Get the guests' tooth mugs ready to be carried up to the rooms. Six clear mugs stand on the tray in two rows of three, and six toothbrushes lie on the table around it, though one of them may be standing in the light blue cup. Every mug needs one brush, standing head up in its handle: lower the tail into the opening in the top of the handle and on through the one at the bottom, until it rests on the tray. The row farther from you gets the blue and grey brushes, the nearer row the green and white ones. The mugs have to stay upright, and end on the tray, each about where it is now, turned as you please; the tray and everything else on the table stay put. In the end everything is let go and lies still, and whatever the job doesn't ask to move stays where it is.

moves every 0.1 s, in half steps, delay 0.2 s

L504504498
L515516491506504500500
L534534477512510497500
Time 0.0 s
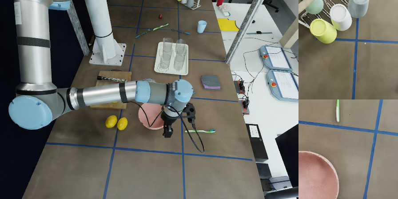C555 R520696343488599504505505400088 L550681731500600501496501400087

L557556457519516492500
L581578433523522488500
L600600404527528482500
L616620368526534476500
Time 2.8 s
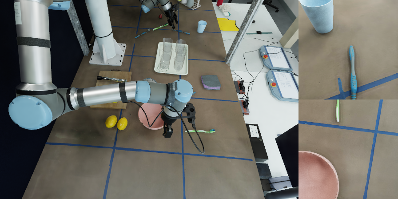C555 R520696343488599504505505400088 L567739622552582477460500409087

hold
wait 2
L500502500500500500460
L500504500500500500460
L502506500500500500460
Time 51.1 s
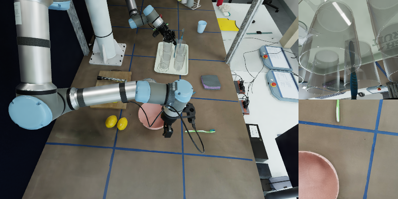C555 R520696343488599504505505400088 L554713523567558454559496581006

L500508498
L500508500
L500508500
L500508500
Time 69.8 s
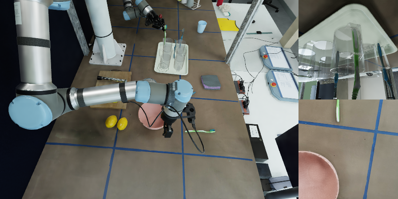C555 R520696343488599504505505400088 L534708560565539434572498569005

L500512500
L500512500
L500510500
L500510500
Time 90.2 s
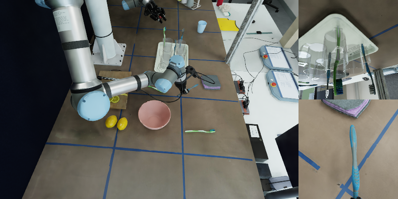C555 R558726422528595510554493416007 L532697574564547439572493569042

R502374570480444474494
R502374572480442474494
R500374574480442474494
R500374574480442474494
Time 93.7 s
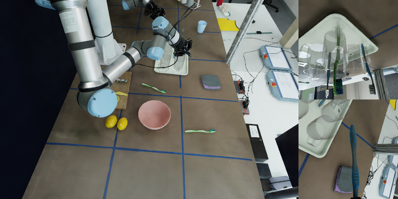C555 R565681461565573522565432535007 L532697574564547439572493569042

R512514567445436444494
R507514566445438444494
R501512564443442442494
R497510560443446442494
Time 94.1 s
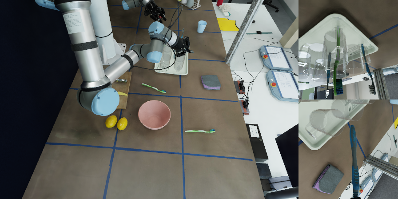C555 R567683469573563526536432564007 L532697574564547439572493569042

R493508557443450442494
R488506553445454444494
R484506547447458446494
R481506542448464448494
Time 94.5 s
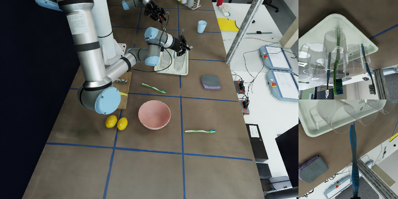C555 R566684476580551531504444583007 L532697574564547439572493569042

R479504536450468450494
R477504532454474454494
R476504526456478457494
R478504522461482463494
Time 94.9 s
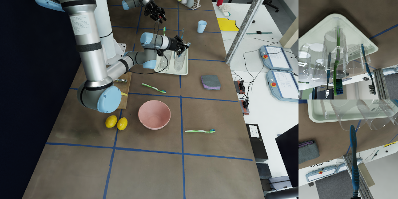C555 R564684481585540534480465591007 L532697574564547439572493569042

R479504518467484469494
R483504513472488472494
R485502509478492478494
R489502507483494485494
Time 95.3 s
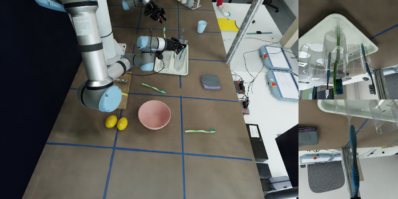C555 R562684483588532535469483594007 L532697574564547439572493569042

R492502505489496491494
R496502502494498495494
hold
hold
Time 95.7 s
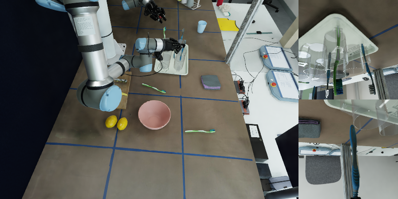C555 R560684484589528535466491594007 L532697574564547439572493569042

hold
hold
hold
hold
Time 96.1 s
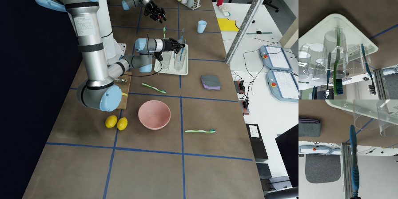C555 R560684484589528535466492594007 L532697574564547439572493569042

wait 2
R500512500
R500524498
R500534498
R500542498
R500546500
R500548500
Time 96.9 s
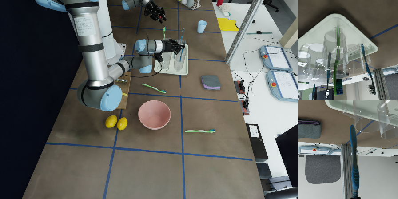C555 R560687484589528535466492594007 L532697574564547439572493569042

R500548502
R500550502
R500550502
R500550502
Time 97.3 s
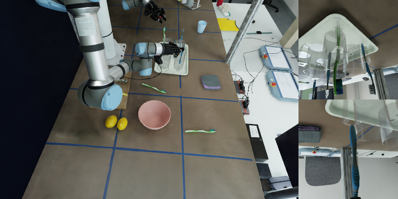C555 R560693484589528535466492594007 L532697574564547439572493569042

R500548500
R500540500
R500538500
R500536500
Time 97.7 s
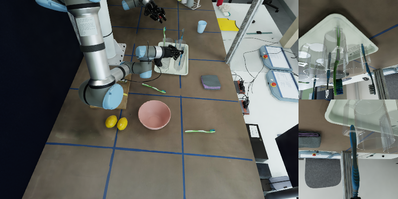C555 R560699484589528535466492594007 L532697574564547439572493569042

R500534502
R500532502
R500530502
R500528500
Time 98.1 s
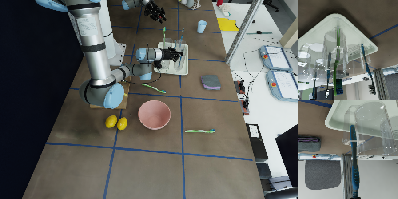C555 R560703484589528535466492594007 L532697574564547439572493569042

R500526500
R500524500
R500522500
R500520500
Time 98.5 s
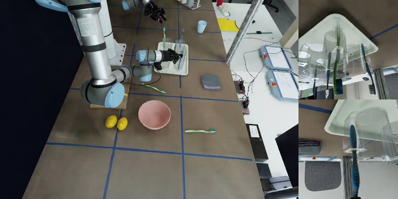C555 R560707484589528535466492594007 L532697574564547439572493569042

R500518500
R500516500
R500514500
R500512502
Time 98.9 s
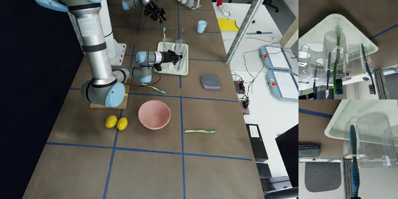C555 R560709484589528535466492594007 L532697574564547439572493569042

R500510502
R500510502
R500508500
R500508500
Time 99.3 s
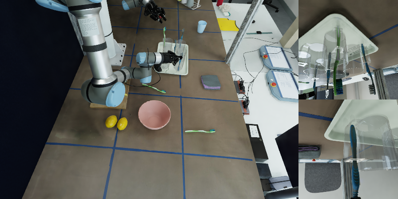C555 R560711485589528535466492594007 L532697574564547439572493569042

R500508500
R500508500
R500508500
R500508500
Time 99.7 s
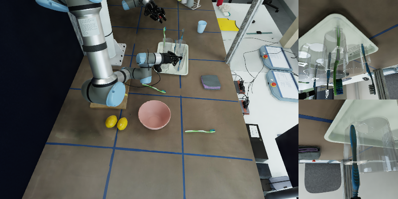C555 R560712485589528535466492594007 L532697574564547439572493569042

R500508500
R500508500
R500508500
R500506500
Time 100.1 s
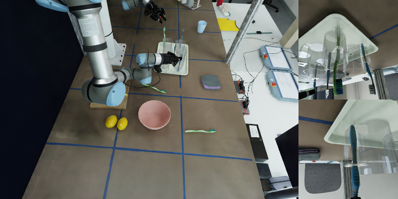C555 R560713485589528535466492594007 L532697574564547439572493569042

R500504500
hold
hold
hold
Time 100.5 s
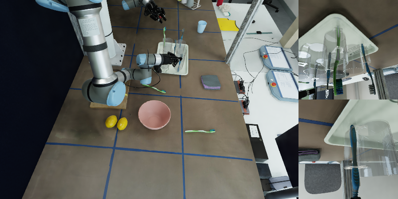C555 R560713485589528535466492594007 L532697574564547439572493569042

hold
R500500500502500500536
R500498500502500500536
R498498500502500500536
R498498498500500500536
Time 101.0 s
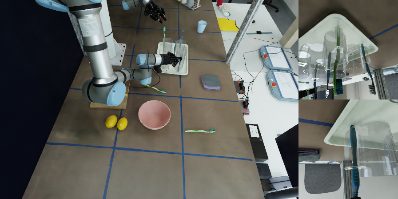C555 R560713485589528535466492594007 L532697574564547439572493569042

R477478492500500500523
R459460483500500500507
R440442477
R427430472
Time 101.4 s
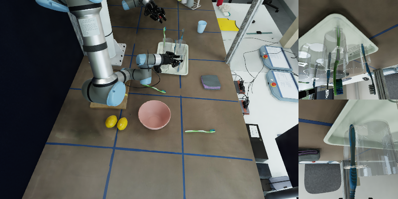C555 R559712484589528535466491594043 L532697574564547439572493569042

R443424467498502504500
R465420463497504510500
R491418445494506523500
R512418427491508533500
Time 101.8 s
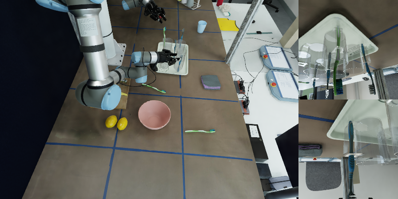C555 R552704481589528535466491594043 L532697574564547439572493569042

R528418405487512543500
R533418391486514549500
R536420381486516553500
R538420376484516555500
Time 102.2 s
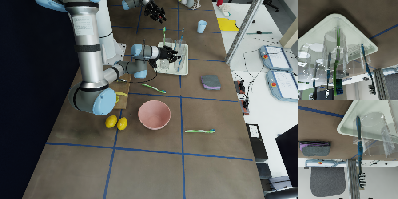C555 R554694472585542531471491595043 L532697574564547439572493569042

R538420374485516557500
R536418375485516557500
R526436404490512545500
R517454434494510531500
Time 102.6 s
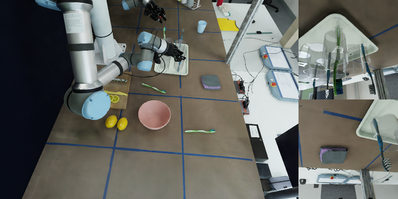C555 R559685458575563522479492597043 L532697574564547439572493569042

R507472461497506518500
R502484480499504508500
R501490490
R500494496
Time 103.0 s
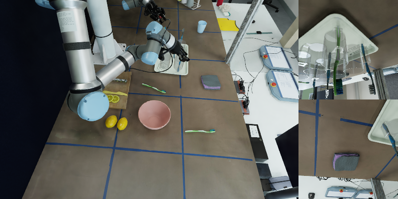C555 R561680450567572517484492598043 L532697574564547439572493569042

R500496498
hold
hold
hold
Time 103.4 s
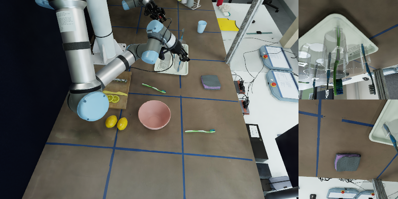C555 R561679450567573517484492598043 L532697574564547439572493569042

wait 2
R504508498
R515524487496500504500
R532552471491500509500
R552582450485502515500
R574612426482502520500
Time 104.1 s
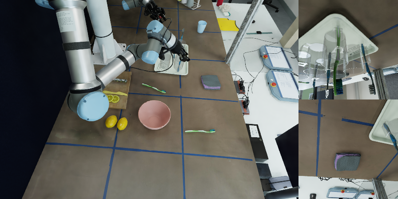C555 R562681449567573516484492598043 L532697574564547439572493569042

R590638400476504526500
R602658375474506530500
R610670353473508536500
R612676328473510540500
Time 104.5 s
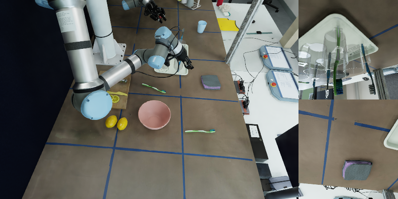C555 R571695440560579509486499599043 L532697574564547439572493569042

R587634362479508532500
R582632347481510536500
R577628333483512538500
R575630309485514543500
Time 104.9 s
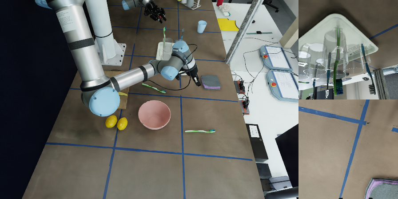C555 R583714422548588499489508599043 L532697574564547439572493569042

R567626292488516547500
R557614283490518549500
R541598284494520549500
R525580293498520546500
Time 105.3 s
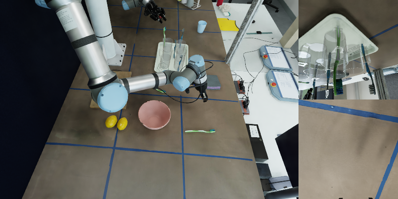C555 R592730400531594490492513599043 L532697574564547439572493569042

R512562308503520542500
R502546327505520538500
R494532350507518534500
R490520374508516527500
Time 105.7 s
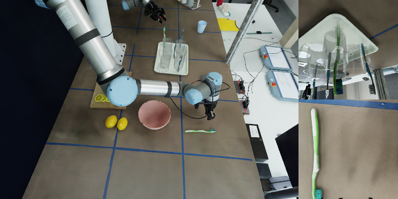C555 R595740375512598488498513599043 L532697574564547439572493569042

R488512401508514521500
R488506429507510515500
R492502454505508510500
R496500474502504506500
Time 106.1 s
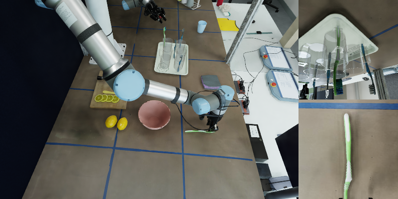C555 R594743361501600490503510599043 L532697574564547439572493569042

R499498486
R500496494
R500496496
R500496498
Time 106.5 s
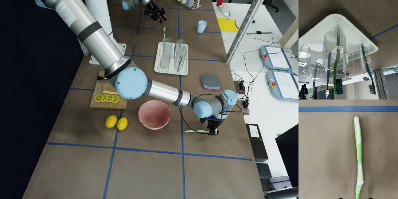C555 R593743358498600491504509599043 L532697574564547439572493569042

hold
hold
hold
hold
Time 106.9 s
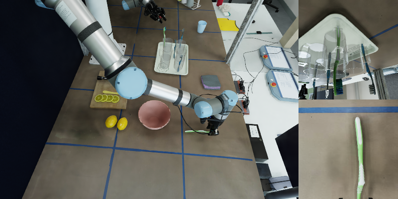C555 R593742357498600491505509599043 L532697574564547439572493569042

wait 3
R500504500500500500492
R498506500500500500492
R498506502500500500492
R496510502
R494510502
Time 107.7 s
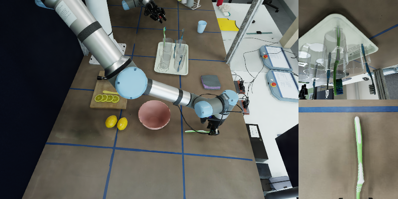C555 R593742358498600491505509600036 L532697574564547439572493569042

R494512502
R494512502
R492512503
R492512503
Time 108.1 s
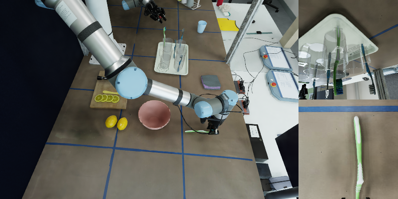C555 R593743358498600491505509600034 L532697574564547439572493569042

R492512503
R492514503
R492514501
R492512501
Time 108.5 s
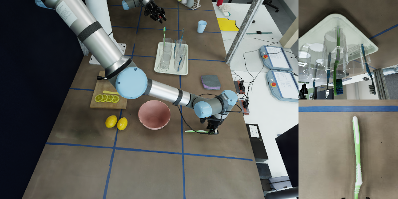C555 R593743359498600491505509600034 L532697574564547439572493569042

R492514499500502500484
R492514499500502500484
R492516497500502502484
R494516497
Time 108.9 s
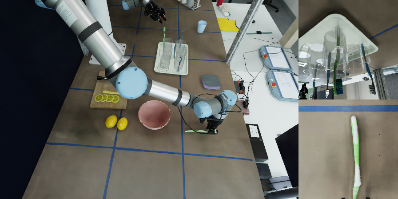C555 R593744359499600492505508600034 L532697574564547439572493569042

R494516497
R496512500
R496512502
R496512502
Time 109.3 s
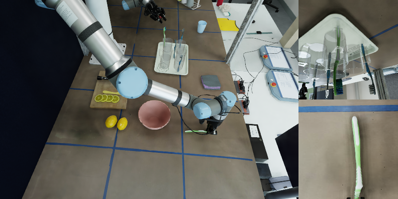C555 R592745359498600492505508599018 L532697574564547439572493569042

R496512502
R498510502500500500482
R498510500500500500482
R498508500500500500482
